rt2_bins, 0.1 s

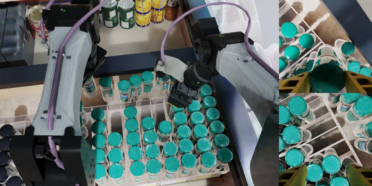R 445 -104 201, 17 37 -91, 89 -46 -3, 51. L 502 137 257, 23 17 -96, 78 -62 8, 42. Camera 106 43 801, 50 -7 -86, -14 -99 0

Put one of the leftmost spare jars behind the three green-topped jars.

0 132 126 127 128 128 120 121 122 123 128 126 128 142 178
